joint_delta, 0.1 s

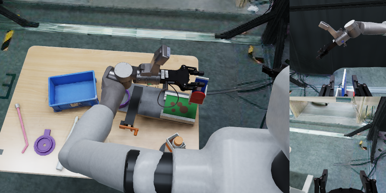R joints 7 10 -3 -86 3 35 8, 574 -225 144, 81 14 -57, 15 -99 -2, 70. L joints -24 39 38 -71 -42 -15 -71, 419 83 258, 5 -100 -7, -100 -5 0, 37. Camera -147 225 1115, 49 4 -87, 8 -100 0

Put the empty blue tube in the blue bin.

L486511532497487495511463
